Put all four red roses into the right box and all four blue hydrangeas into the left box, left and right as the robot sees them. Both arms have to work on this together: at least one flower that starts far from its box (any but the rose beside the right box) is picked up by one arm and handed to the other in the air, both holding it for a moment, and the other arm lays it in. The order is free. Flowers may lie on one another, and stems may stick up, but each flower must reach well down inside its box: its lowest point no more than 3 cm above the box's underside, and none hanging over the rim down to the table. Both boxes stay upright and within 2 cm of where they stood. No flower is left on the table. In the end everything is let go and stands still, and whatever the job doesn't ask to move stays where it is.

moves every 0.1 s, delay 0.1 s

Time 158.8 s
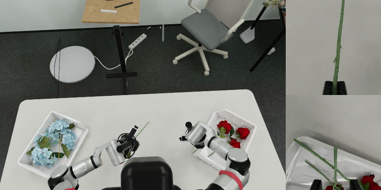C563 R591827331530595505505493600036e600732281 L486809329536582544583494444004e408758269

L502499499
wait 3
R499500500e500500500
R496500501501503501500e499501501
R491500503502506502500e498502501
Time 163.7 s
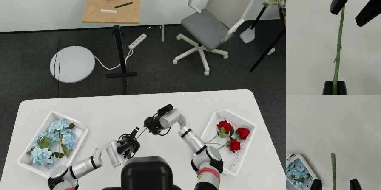C563 R506806346451587506566541437036e572749289 L487809328537582544581494442004e408758269

R496506501
R497505501499500500500
R498504501
R498503500
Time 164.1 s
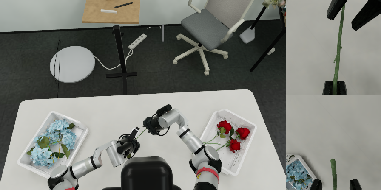C563 R505808347451587505566541437036e571750290 L487809328537582544581494442004e408758269

R497504500
R497504500
R497504501
R498504501
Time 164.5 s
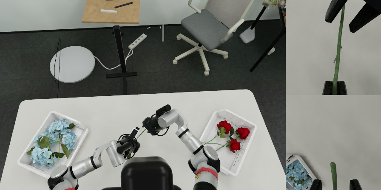C563 R504809347451587505566541437036e570750290 L487809328537582544581494442004e408758269

R498504501
R498504501
R498504501
R498504500
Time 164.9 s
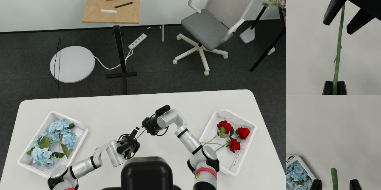C563 R503811347451587505566541437036e569751290 L487809328537582544581494442004e408758269

R498505500
R499503500500500500464
R499501500500500500464
R500501500500500500479
